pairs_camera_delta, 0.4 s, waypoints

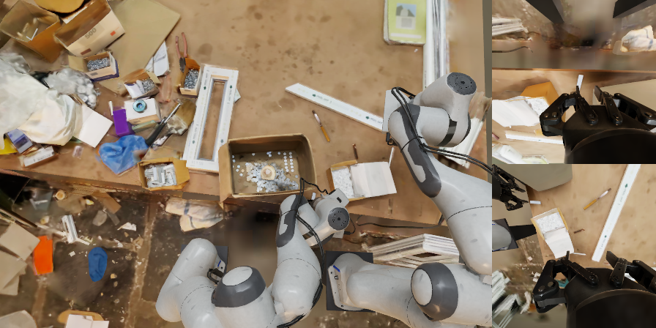R 517 -122 1019, 0 21 98, 19 -96 20, 87. L 283 161 1208, 1 -1 100, -99 -11 1, 41. Camera 1285, 0 -20 -98

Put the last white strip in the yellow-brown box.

R: position x=+0 y=+0 z=+0 grip=+1 | L: position x=+14 y=-5 z=+15 rotation rx=+1.0 ry=+1.0 rz=+0.0 grip=+1
